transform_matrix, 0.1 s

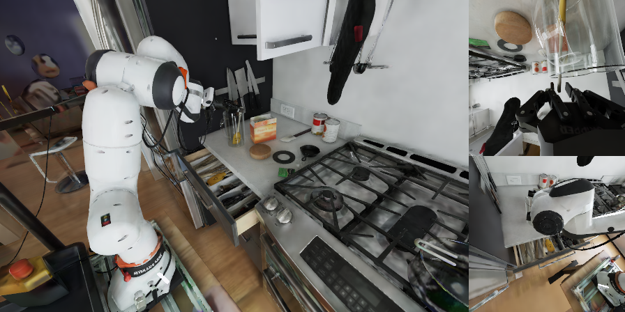R 681 253 224, 81 -43 -41, 50 86 10, 34. Camera 43 -478 593, 50 66 -57, 75 -66 -10
matrix: -0.306 0.501 0.809 0.681 0.284 0.860 -0.425 0.253 -0.909 0.099 -0.405 0.224; gripper: 0.034

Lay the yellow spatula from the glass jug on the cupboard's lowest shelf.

matrix: -0.308 0.494 0.813 0.682 0.283 0.864 -0.417 0.255 -0.908 0.102 -0.406 0.225; gripper: 0.000
